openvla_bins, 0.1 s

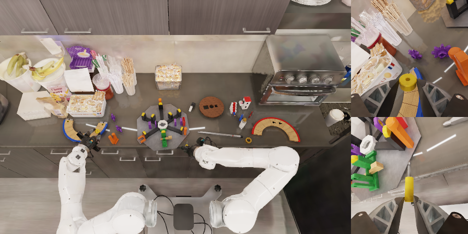R 67 188 1250, -35 2 94, 88 35 33, 12. L -458 85 1263, 15 -52 84, 67 68 30, 25. Camera 1234, -1 -51 -86

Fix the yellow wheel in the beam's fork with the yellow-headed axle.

117 130 126 131 118 127 0 132 125 126 128 123 137 0
